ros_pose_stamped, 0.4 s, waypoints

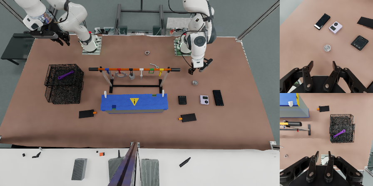R 323 -477 433, 0 -1 -100, 0 -100 1, 40. L 361 517 155, 8 33 -94, 66 -72 -20, 75. Camera 868 27 1050, -31 0 -95, -1 100 0
right_pose: {position: {x: 0.3228, y: -0.4769, z: 0.4331}, orientation: {x: 1.000, y: 0.002, z: -0.002, w: 0.005}}
right_gripper: {position: 0.0400}
left_pose: {position: {x: 0.3613, y: 0.5166, z: 0.1552}, orientation: {x: -0.923, y: -0.342, z: -0.098, w: 0.145}}
left_gripper: {position: 0.0752}

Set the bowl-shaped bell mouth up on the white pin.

right_pose: {position: {x: 0.3220, y: -0.4800, z: 0.4378}, orientation: {x: 1.000, y: -0.003, z: -0.003, w: -0.001}}
right_gripper: {position: 0.0401}
left_pose: {position: {x: 0.3858, y: 0.5212, z: 0.1224}, orientation: {x: -0.847, y: -0.457, z: -0.173, w: 0.210}}
left_gripper: {position: 0.0760}
